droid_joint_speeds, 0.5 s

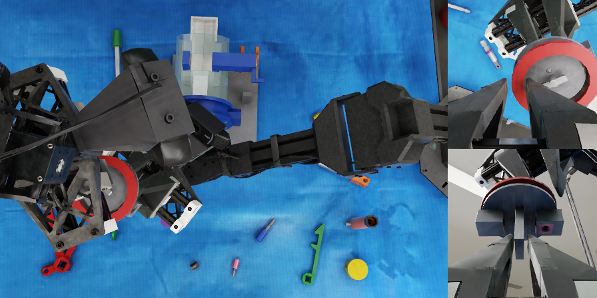R joints 7 57 -21 168 108 -141, -109 105 305, -22 25 94, 63 77 -5, 7. L joints -19 3 -23 9 109 -37, -88 123 364, 14 -7 -99, -93 -36 -10, 9. Camera -168 -2 809, 21 -2 -98, 1 -100 2

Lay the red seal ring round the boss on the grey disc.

[0.00, 0.00, 0.00, 0.00, 0.00, 0.00, 1.00, 0.02, -0.02, 0.04, -0.04, -0.03, 0.01, 1.00]
